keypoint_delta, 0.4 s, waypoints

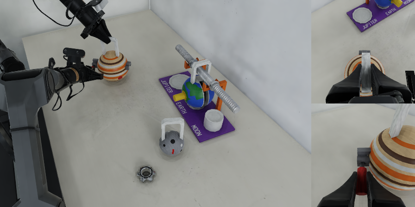R -262 608 795, 22 48 85, 97 0 -25, 15. L -181 490 829, 62 78 -13, -22 1 -98, 14. Camera 669, -1 71 71, 100 1 0

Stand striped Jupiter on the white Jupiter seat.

R504499513515501496486501503 L500500500503500514497500487
